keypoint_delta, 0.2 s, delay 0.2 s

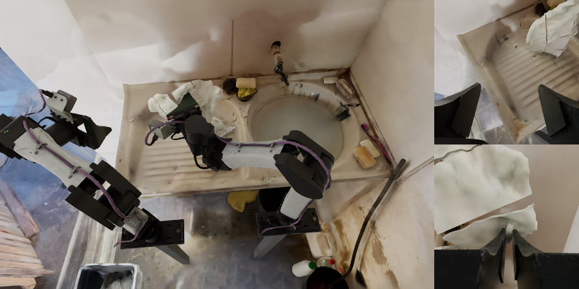R -107 614 529, -44 -1 90, 2 -100 0, 9. L -369 606 427, 44 32 84, 89 -2 -46, 87. Camera 894, -1 86 50, 100 2 0

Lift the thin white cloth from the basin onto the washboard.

R509519460513489506515507507
